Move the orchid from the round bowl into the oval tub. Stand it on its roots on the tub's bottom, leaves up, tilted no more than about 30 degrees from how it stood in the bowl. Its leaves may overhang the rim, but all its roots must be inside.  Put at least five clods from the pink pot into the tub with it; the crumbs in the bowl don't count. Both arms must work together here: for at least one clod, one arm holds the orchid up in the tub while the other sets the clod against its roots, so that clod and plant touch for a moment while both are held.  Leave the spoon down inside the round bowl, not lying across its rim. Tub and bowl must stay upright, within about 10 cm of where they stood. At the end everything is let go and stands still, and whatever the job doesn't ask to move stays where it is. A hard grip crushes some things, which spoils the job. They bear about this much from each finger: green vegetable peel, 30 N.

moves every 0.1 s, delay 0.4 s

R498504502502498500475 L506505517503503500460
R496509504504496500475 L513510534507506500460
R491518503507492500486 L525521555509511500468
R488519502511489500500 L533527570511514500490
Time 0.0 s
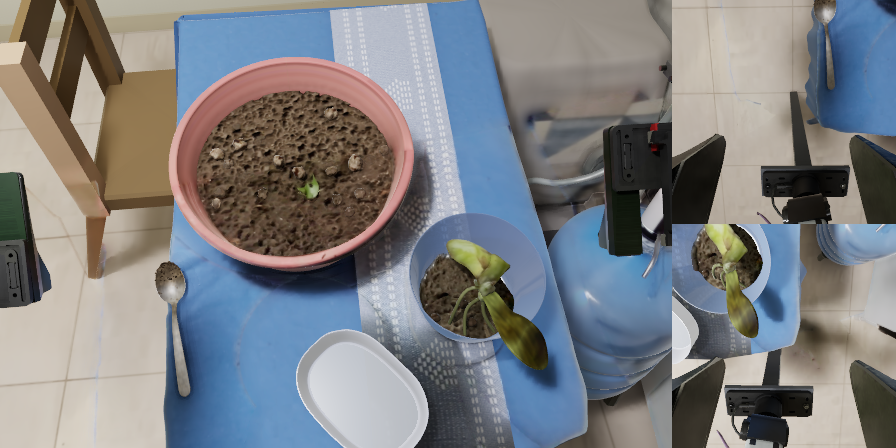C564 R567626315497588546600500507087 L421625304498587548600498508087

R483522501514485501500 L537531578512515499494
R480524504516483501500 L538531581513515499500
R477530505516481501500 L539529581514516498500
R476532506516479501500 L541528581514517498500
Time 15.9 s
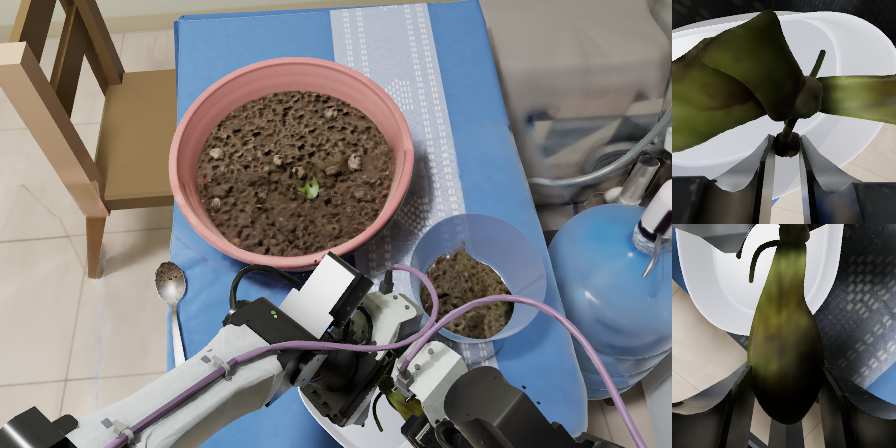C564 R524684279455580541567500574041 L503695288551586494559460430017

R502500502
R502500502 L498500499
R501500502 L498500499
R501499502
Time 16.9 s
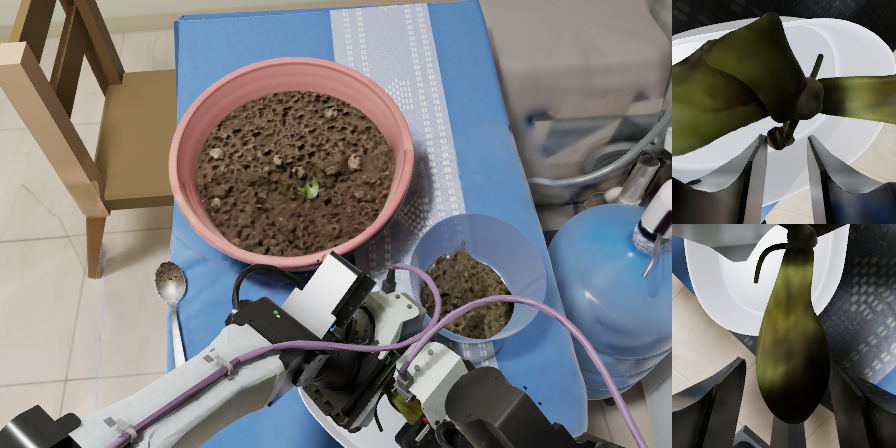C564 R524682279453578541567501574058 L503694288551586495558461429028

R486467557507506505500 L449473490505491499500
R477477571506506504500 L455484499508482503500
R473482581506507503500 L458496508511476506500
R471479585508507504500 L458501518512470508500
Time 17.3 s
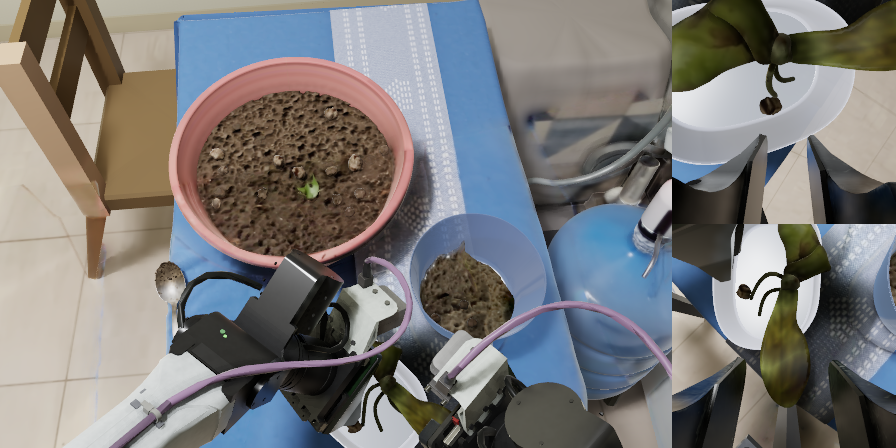C564 R524666283443562553569501572058 L498681287558581505557463427028

R471474588510508505500 L456502529514466507500
R473473590510509505500 L457500536516464507500
R474476591509509505500 L457498539518464506500
R476482591508510503500 L458497540519464506500
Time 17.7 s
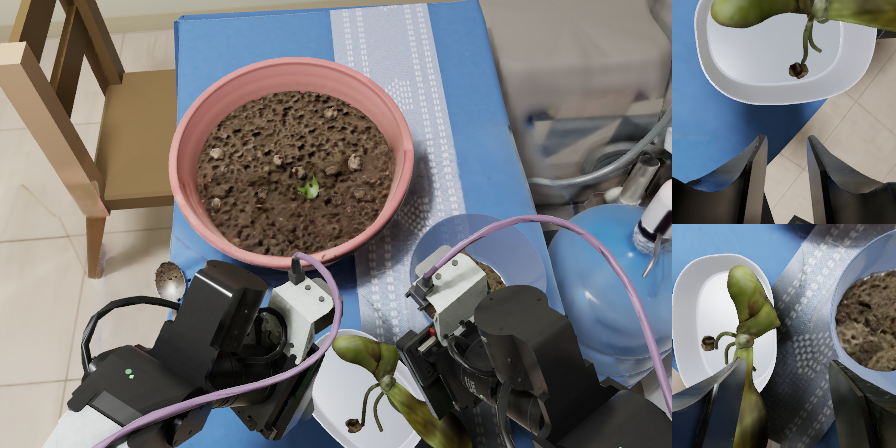C564 R520666302452566558578502563058 L485674288555580522569471434028

R478486589506509503500 L457497540521463505500
R479489588505509502500 L457497540522463505500
R481491587504509502500 L452500542524464504500
R481494586503509502500 L448501545526465503500
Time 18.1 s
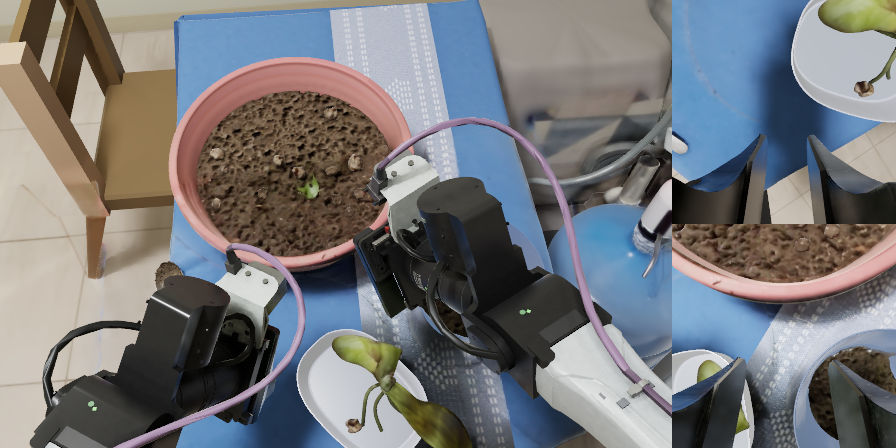C564 R510665328456564563582501557058 L473675295537580547589484457028

R483501579501508501500 L445505542526468502500
R486508571499507500500 L446507538525472502500
R491514554496506498500 L455507531521477502500
R495518541494504498500 L463507524517482502500
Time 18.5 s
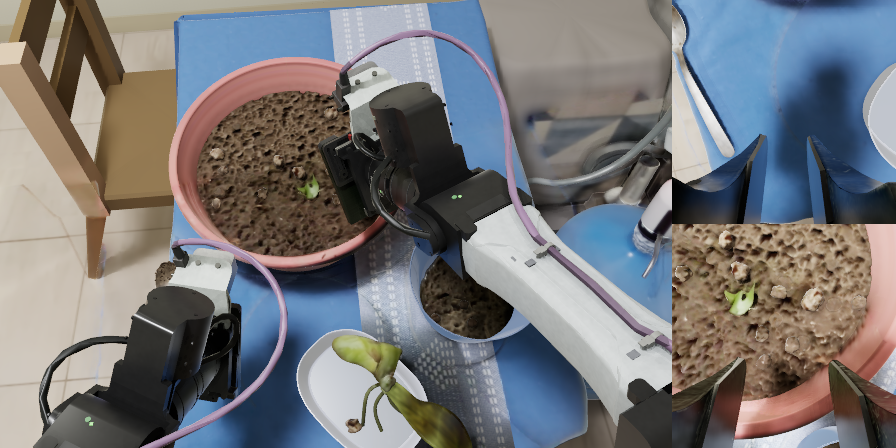C564 R501663356460561568586500551058 L460679304512573567599496487028

R499516526494503498500 L475502518514487501500
R502514519495503498500 L480501512511490501500
R503512510496502499500 L487497509508493500500
R503511505496502499500 L490496506507495500500
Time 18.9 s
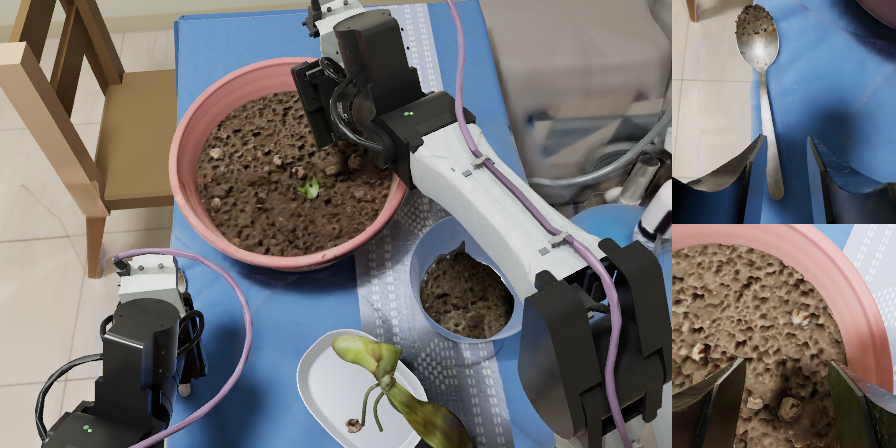C564 R494663379462558572588500547058 L445686311490563577599500513028

R504511502496502499500 L492495504506496500500
R504510502497502499500 L492497502505497501500
R504510503497502499500 L492498501504497501500
R503510503497502499500 L492499500503497501500
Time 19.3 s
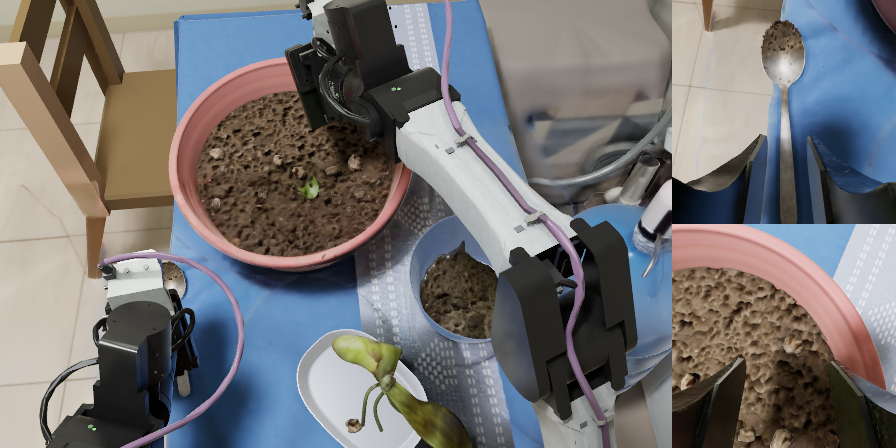C564 R492665385463560572589500546058 L441688314484558580598500520028

R503509502497502499500 L494498501503497501500
R503506501 L496496501502498501500
R502502500 L498497501
R501498501 L499498501
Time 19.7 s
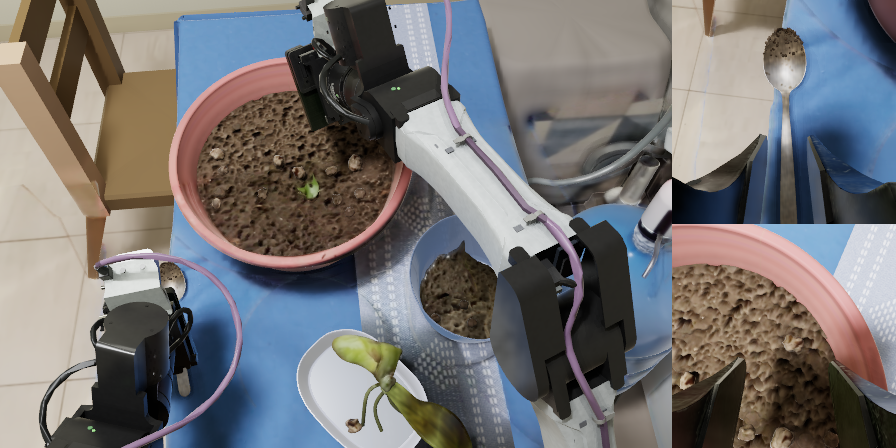C564 R492665385464561571589500546058 L440688315483557581598499521028

R500498501 L500498500
hold
hold
hold
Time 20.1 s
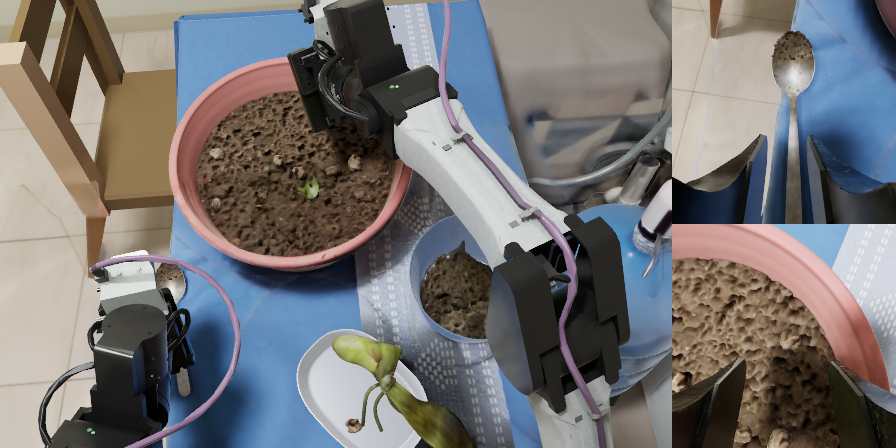C564 R493668385466563570590500544058 L439688315481555581597500523028

R499507505499500500494
R497513509498500499494
R496516513498500499487
R496517512497500499487
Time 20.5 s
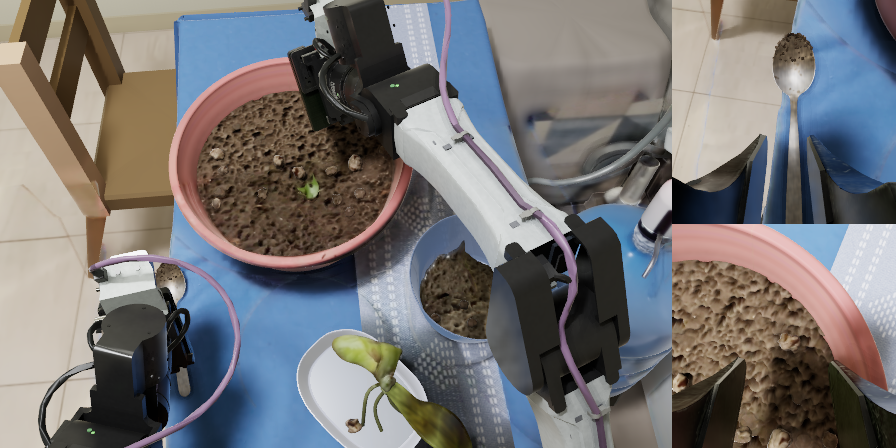C564 R493667386466562570590500544058 L439687315481555581597500523028

R498511506498500499487
R499504502499500500493
hold
hold
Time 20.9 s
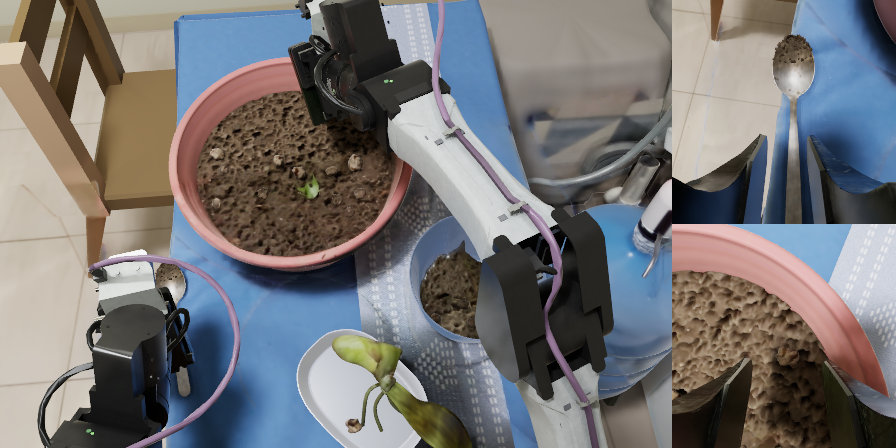C564 R492670389466563570590500544046 L439687315481554582597500523028

R500507499498499499500
R500515499497499498500
R500520499496499498500
R500523498495499498500
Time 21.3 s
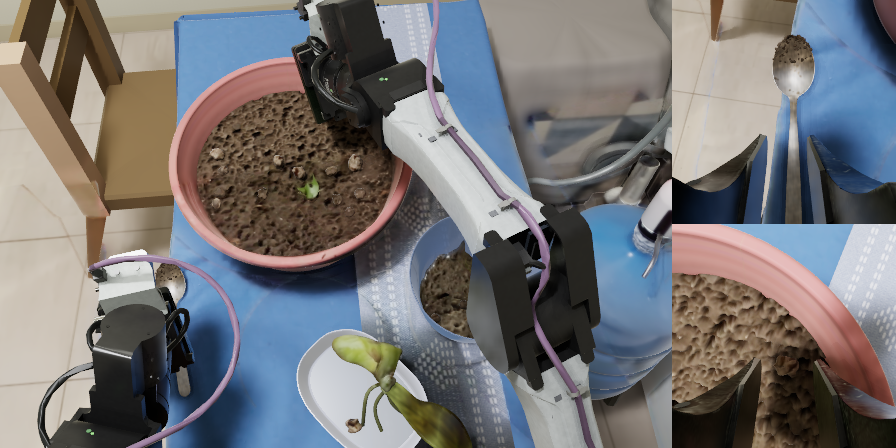C564 R492673391467564569590500543036 L439687315481554582597500523028

R500520498496499498500
R500515499497499499500
R499508499
R499504499
R499502499
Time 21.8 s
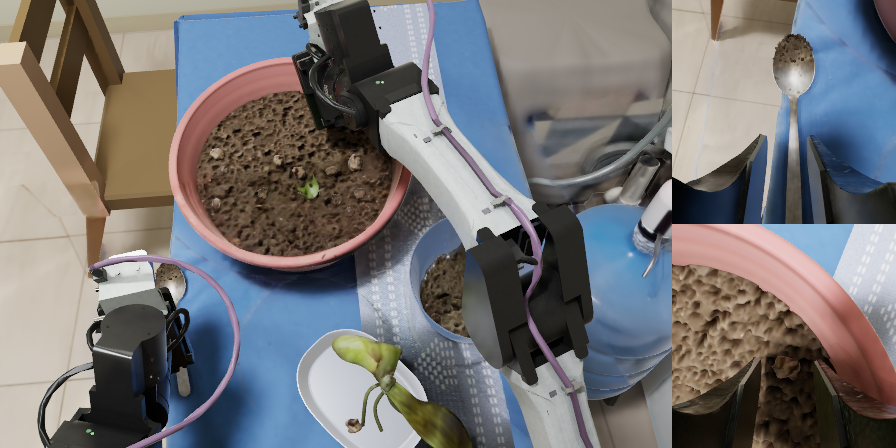C564 R492678390468567567590500543036 L439687315481555581597500523028

R499502499
R499502499
R499502499
R499502499
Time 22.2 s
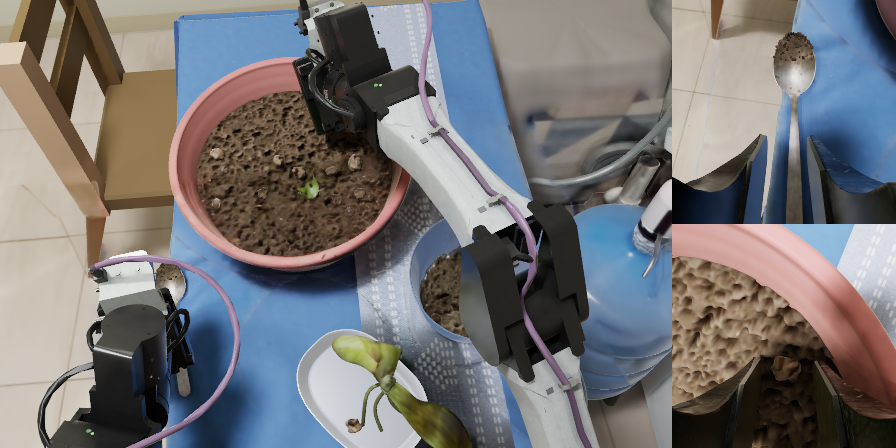C564 R492680390468568566590500543036 L439687315481555581597500523028

R499502499
R499502499
R499502499
R499502499
R500502500
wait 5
R499500500500500500494
R499500500500500500494
R499500499500500500487
R499500499500500500487
R500500499500500500487
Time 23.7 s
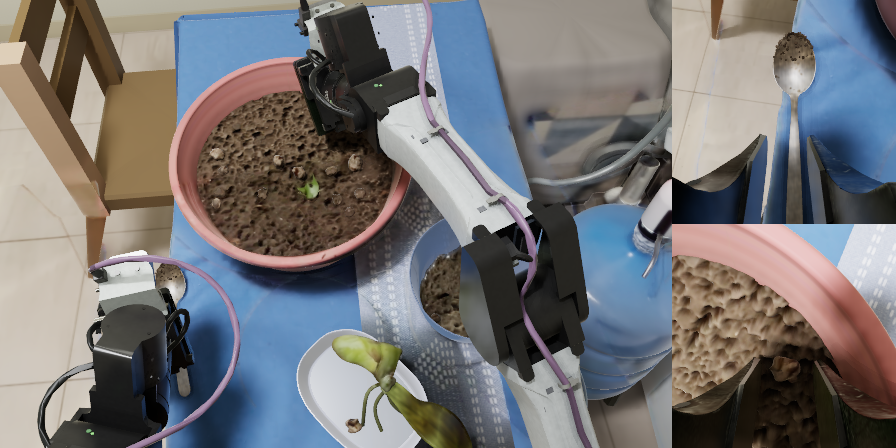C564 R492681390468569566590500543035 L439687315481555581597500523028

R500500500500500500489
R499500499500500500490
R500500500500500500494
R499500500500500500494
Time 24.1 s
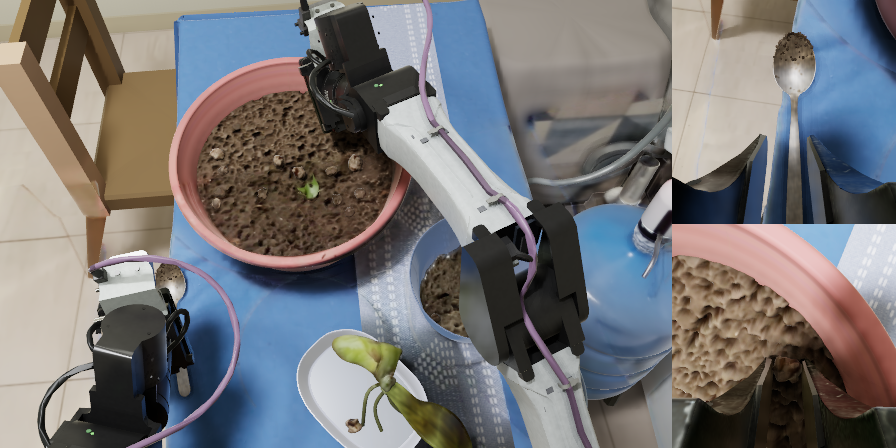C564 R492681390468569565590500543020 L439687315481555581597500523028

R500500500500500500494
R500500500500500500504
hold
hold
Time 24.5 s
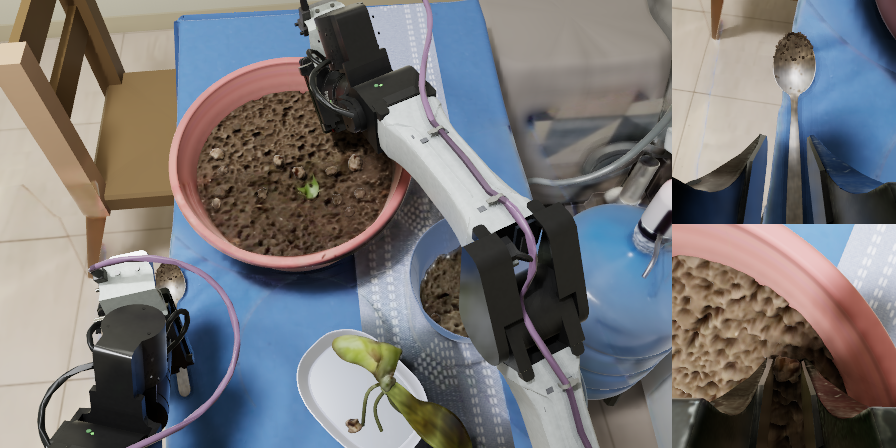C564 R492681390468569565590500543019 L439687315481555581597500523028

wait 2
R499485500503500501500
R499471500505500502500
R499454499509500503500
R500438499512501505500
R499430481514501506500
R498425466515501507500
R496434446513498505500
R490442437511496505500
R490456430508495503500
R493466428506495502500
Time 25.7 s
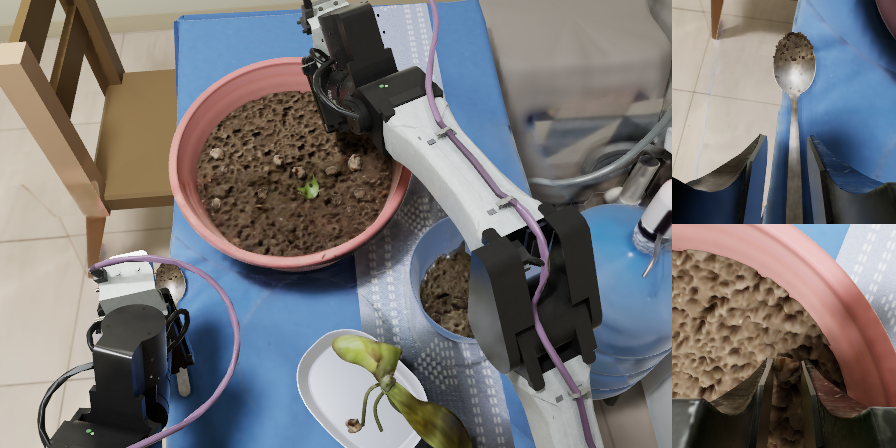C564 R494676386468568566590500544019 L439687315481555581597500523028

R496471426505496502500
R498473426504496502500
R497475425504496502500
R497479424503496502500
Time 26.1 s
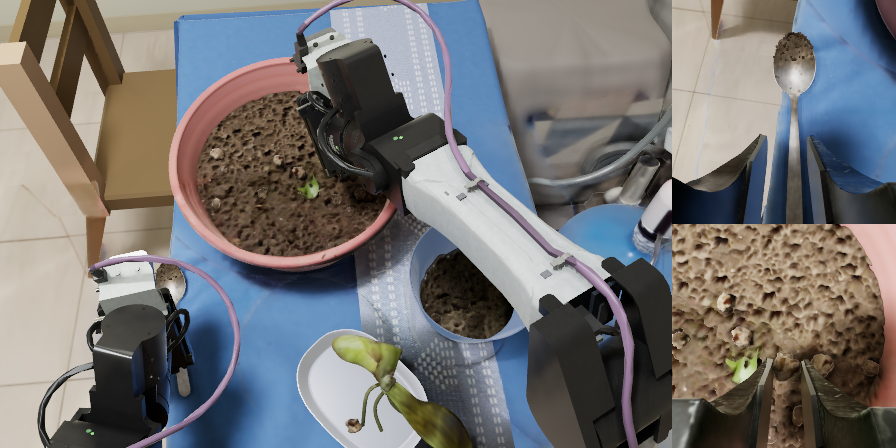C564 R492667363462567564586500550019 L439687315481555581597500523028

R499491422500491500500
R501502422496487497500
R504516426493484495500
R504527428491482494500
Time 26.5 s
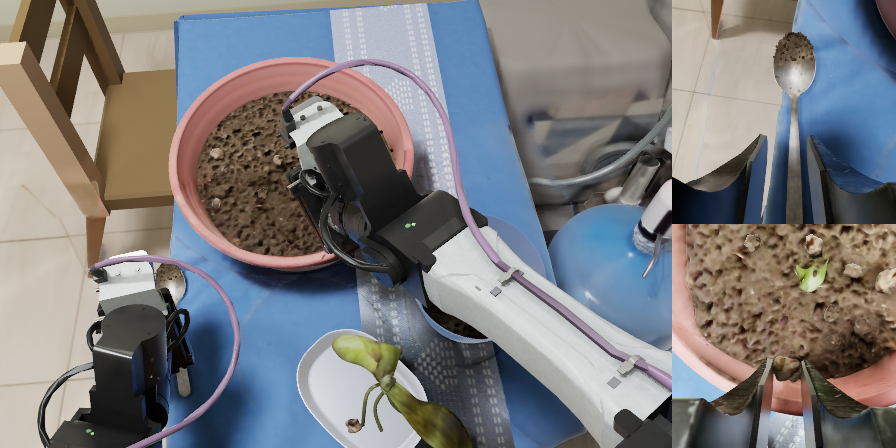C564 R491664337457568559581500559019 L439687315481555581597500523028

R505535438489485491500
R505536448489489488500
R503530463492493490500
R504531471493495490500
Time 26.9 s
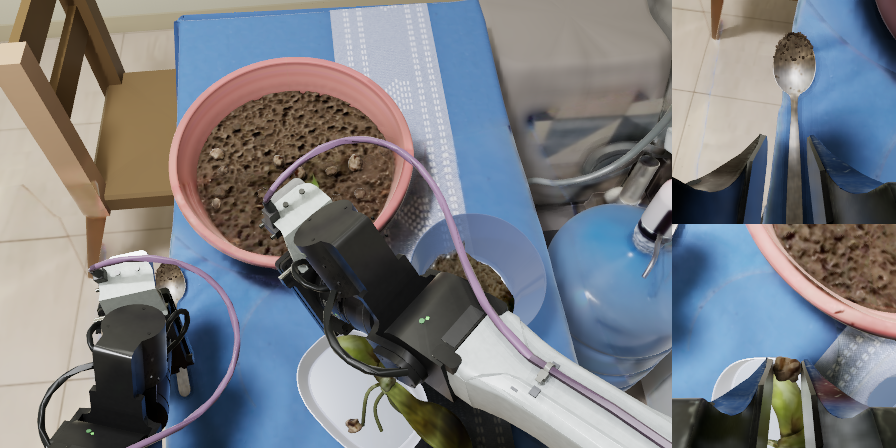C564 R490667313452572549571500570019 L439687315481555581597500523028

R507525481494498492500 L503510501
R508514488496499495500 L506520502
R507505493 L505519502
R507503494 L503516499
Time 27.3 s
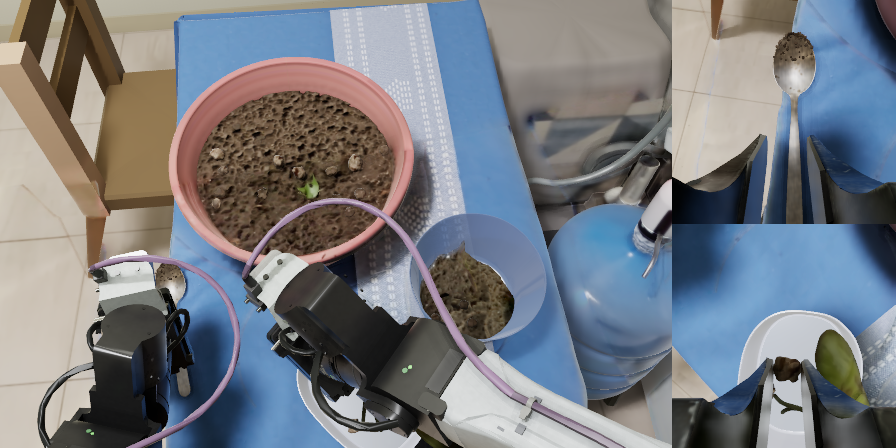C564 R489677298454581535562501579019 L439687315481555581597500523028

R507503494 L501508498
R507503494 L500507497
R506513494497501495500 L500515497501499500500
R504522496495501493500 L500521499502499499500
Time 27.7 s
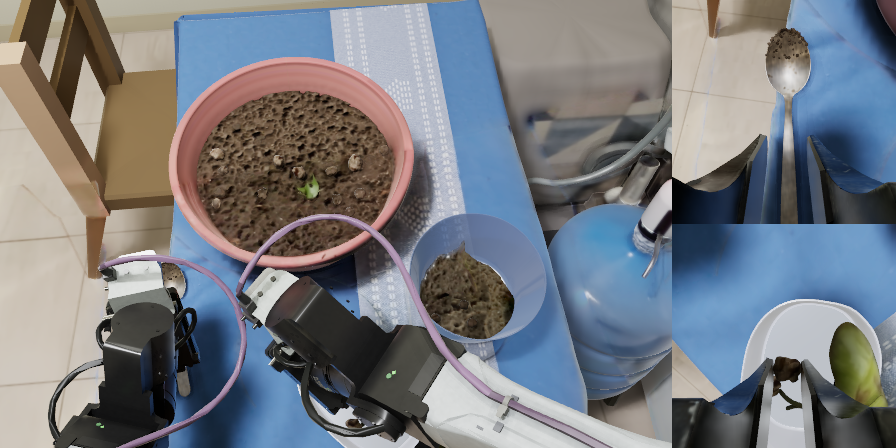C564 R490681296457584532560501580019 L440690316481556581597500522028

R502527497494501492500 L500524498
R502529498494501491500 L500519500
R500521499496500493500 L500514500502500499500
R498515501497500495500 L500514499501500500500
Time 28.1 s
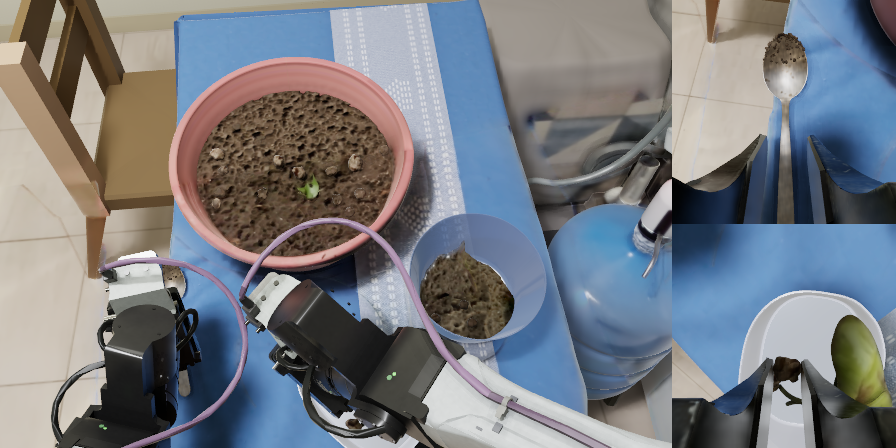C564 R491683295459586530560501580019 L440691316481554582597500523028

R496507502 L500511498
R495501503 L500508497
R494496504 L499505497
R494495504 L499506497
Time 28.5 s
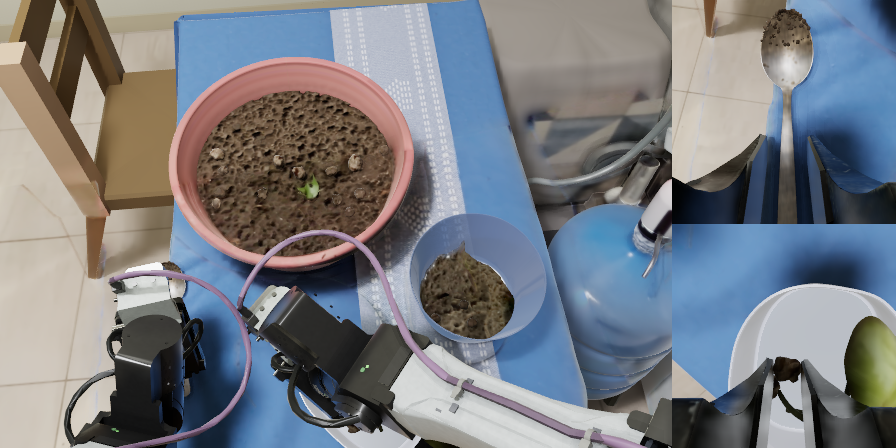C564 R493693293468591524561500580019 L440697316481555582597500523028

R494495504 L499507496
R494495504 L499508495
R495496503 L499507495
R497498502 L500503497
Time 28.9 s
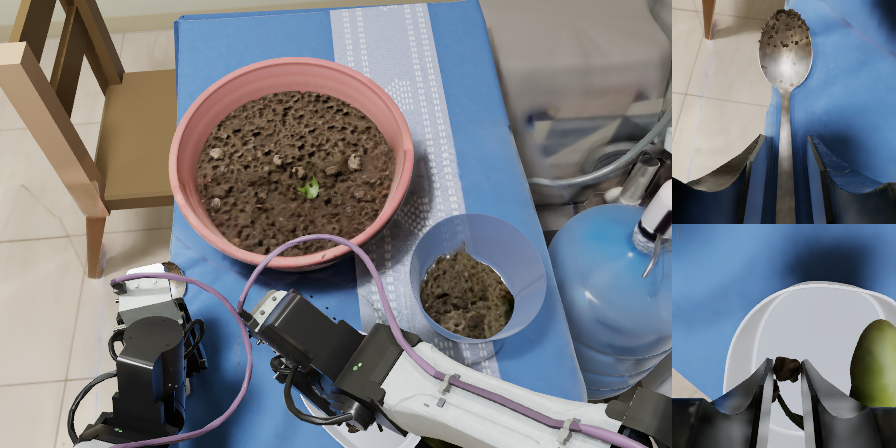C564 R493695293470593523561500580019 L440698316481553582597499523028

hold
hold
hold
hold
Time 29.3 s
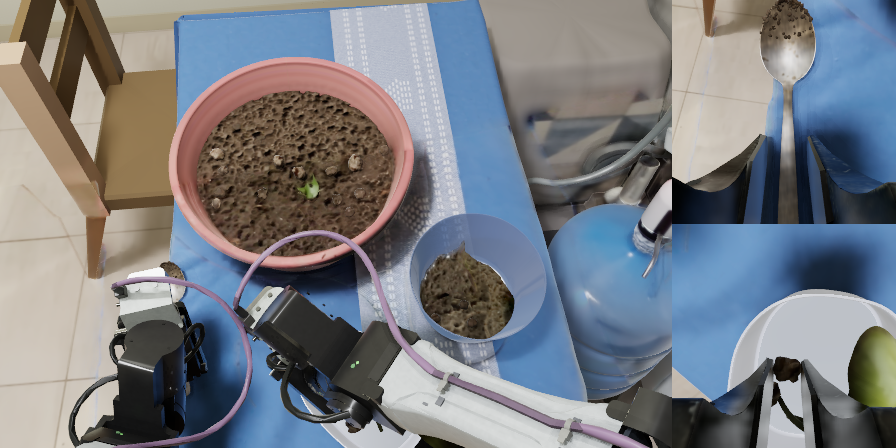C564 R492694294469592524560500580019 L440700315481554582597500523028

hold
R500499501501501500514 L499500500500500500494
R500500501501501500513 L499500500500500500494
R501500501500500500509 L500500500500500500487
L500500500500500500488
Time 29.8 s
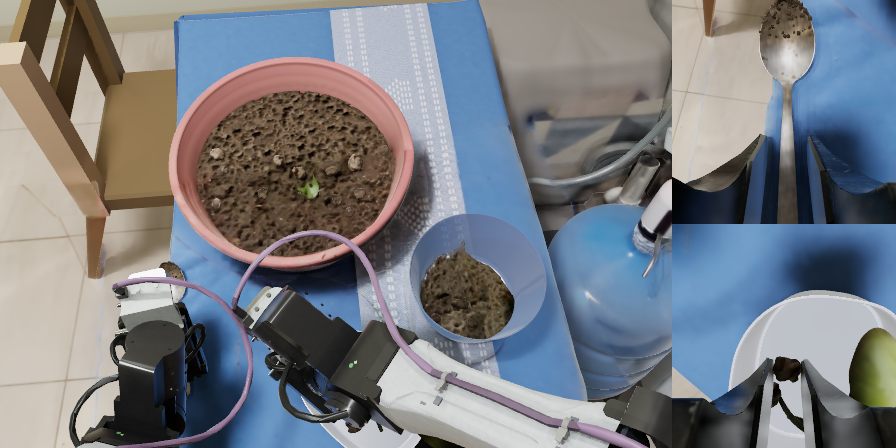C564 R492694294469592523560500580019 L440700315481554582597500523028

L499500500500500500490
L500500500500500500493
L500500500500500500494
L500500500500500500494
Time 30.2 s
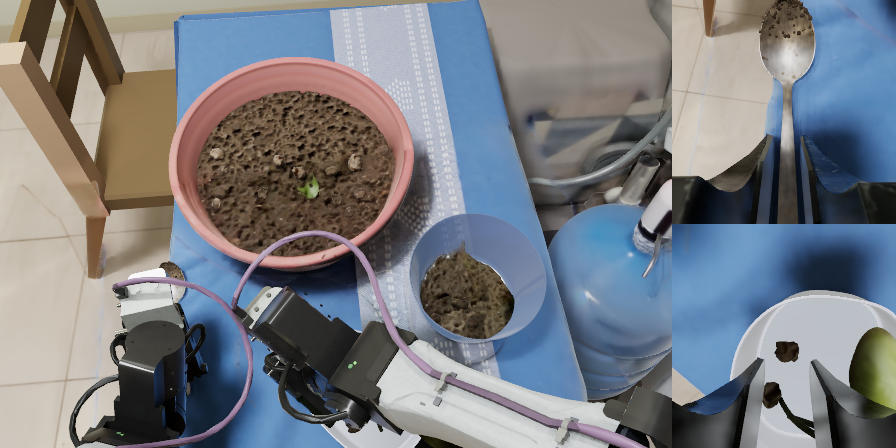C564 R492694294469592524561500580031 L440700315481554582597500523015

L500500500500500500495
L500500500500500500504
hold
hold
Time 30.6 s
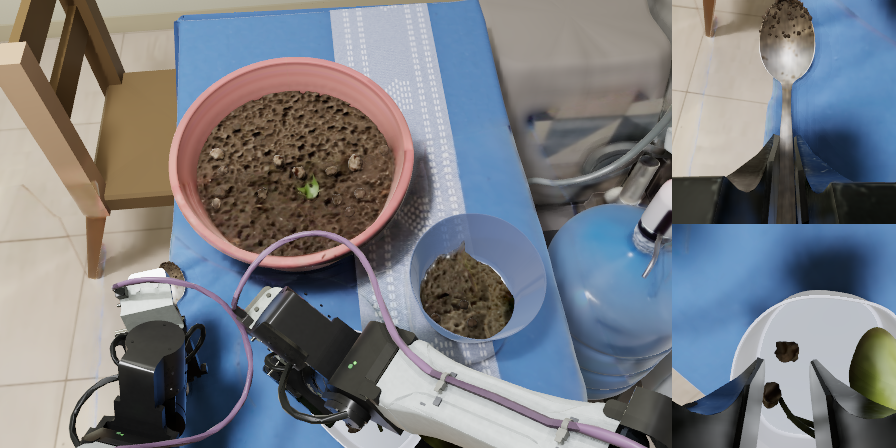C564 R492694294469592524561500580031 L440700315481554582597500523010

R499482499504500505500
R498464500507500510500
R504443499512501517500
R512429499515502521500
R534435495510512513500
R551445495503522505500
